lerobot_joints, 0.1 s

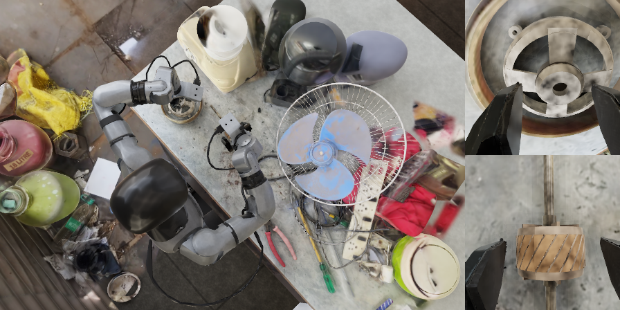R joints -74 -21 49 -2 25 69 41, 286 70 35, 9 54 -84, 100 -6 7, 70. L joints -69 93 -59 -22 -23 74 -67, 224 271 44, 1 -2 -100, -78 -63 1, 50. Camera 150 -93 938, 9 11 -99, 75 -66 -1
{"right_j1.pos": -74.4, "right_j2.pos": -20.9, "right_j3.pos": 49.2, "right_j4.pos": -2.0, "right_j5.pos": 25.2, "right_j6.pos": 68.9, "right_j7.pos": 41.4, "right_grip.pos": 87, "left_j1.pos": -68.9, "left_j2.pos": 92.9, "left_j3.pos": -59.4, "left_j4.pos": -22.0, "left_j5.pos": -23.5, "left_j6.pos": 73.8, "left_j7.pos": -67.4, "left_grip.pos": 62}

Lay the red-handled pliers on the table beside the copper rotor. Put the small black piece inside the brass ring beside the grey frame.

{"right_j1.pos": -74.2, "right_j2.pos": -20.6, "right_j3.pos": 49.2, "right_j4.pos": -1.4, "right_j5.pos": 25.3, "right_j6.pos": 69.2, "right_j7.pos": 41.5, "right_grip.pos": 87, "left_j1.pos": -69.3, "left_j2.pos": 92.6, "left_j3.pos": -60.1, "left_j4.pos": -21.4, "left_j5.pos": -23.0, "left_j6.pos": 73.3, "left_j7.pos": -68.4, "left_grip.pos": 62}
